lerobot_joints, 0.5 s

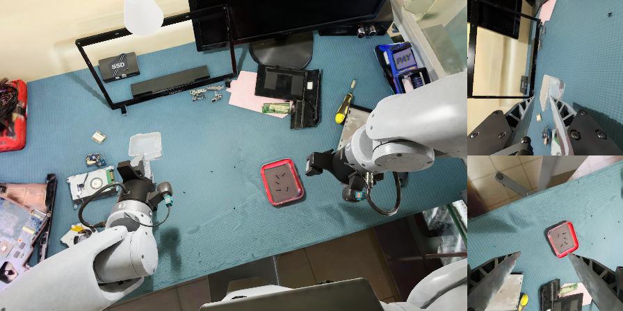R joints 49 -59 -90 -132 -2 -8 11, 243 -189 110, 0 21 -98, 31 93 20, 78. L joints 81 -21 -21 -126 1 47 28, 355 200 69, 85 -7 -52, -52 -17 -83, 26. Camera 110 29 824, 29 -4 -96, -15 -99 0
{"right_j1.pos": 48.7, "right_j2.pos": -59.0, "right_j3.pos": -89.7, "right_j4.pos": -131.9, "right_j5.pos": -1.8, "right_j6.pos": -7.6, "right_j7.pos": 11.3, "right_grip.pos": 100, "left_j1.pos": 80.8, "left_j2.pos": -20.8, "left_j3.pos": -21.0, "left_j4.pos": -125.6, "left_j5.pos": 0.8, "left_j6.pos": 46.8, "left_j7.pos": 28.0, "left_grip.pos": 33}

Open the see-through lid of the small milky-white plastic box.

{"right_j1.pos": 48.7, "right_j2.pos": -59.0, "right_j3.pos": -89.7, "right_j4.pos": -131.9, "right_j5.pos": -1.8, "right_j6.pos": -7.6, "right_j7.pos": 11.3, "right_grip.pos": 100, "left_j1.pos": 78.2, "left_j2.pos": -22.0, "left_j3.pos": -14.0, "left_j4.pos": -122.2, "left_j5.pos": 14.9, "left_j6.pos": 50.4, "left_j7.pos": 26.1, "left_grip.pos": 34}
